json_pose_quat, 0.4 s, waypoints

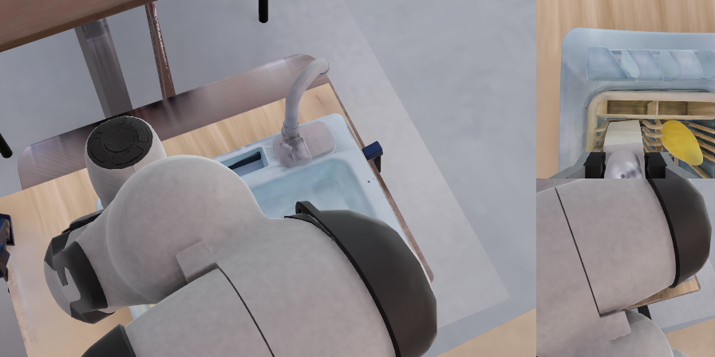R 430 51 122, 1 0 -100, 0 -100 0, 27. Camera 18 50 1107, 40 -16 -90, -38 -93 0
{"arm": {"position": [0.430, 0.051, 0.122], "rotation": [0.001, -1.000, -0.002, -0.005], "gripper": 0.027}}

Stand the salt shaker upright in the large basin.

{"arm": {"position": [0.428, 0.051, 0.123], "rotation": [0.001, -1.000, -0.002, -0.004], "gripper": 0.016}}
